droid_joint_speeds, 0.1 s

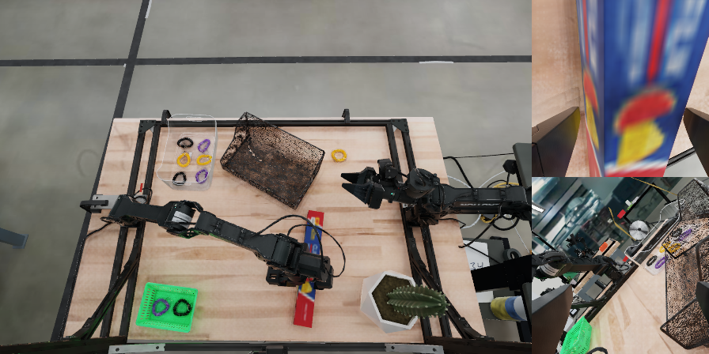R joints -8 25 1 23 5 46, 54 -203 200, 24 97 1, 68 -16 -72, 80. L joints -17 149 130 -47 10 -101, -212 -95 42, -28 -35 -89, -10 -92 39, 68. Camera -302 7 1032, 41 2 -91, 0 -100 -2

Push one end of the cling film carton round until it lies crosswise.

[0.00, 0.00, 0.00, 0.00, 0.00, 0.00, 0.00, -0.04, -0.08, -0.20, 0.01, 0.01, 0.09, 0.16]
